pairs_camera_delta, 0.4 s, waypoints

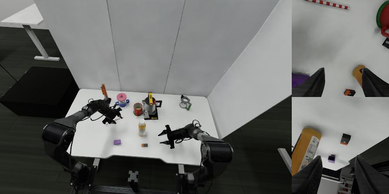R 102 277 866, -70 40 59, 16 90 -41, 41. L -193 155 898, 35 51 79, 77 -63 7, 47. Camera 938, 3 -63 -77

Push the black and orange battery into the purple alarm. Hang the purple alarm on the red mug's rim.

R: position x=-53 y=+35 z=+27 rotation rx=-15.1 ry=+2.6 rz=+7.0 grip=-1 | L: position x=-36 y=+69 z=-32 rotation rx=-16.2 ry=-20.9 rz=-31.5 grip=-1
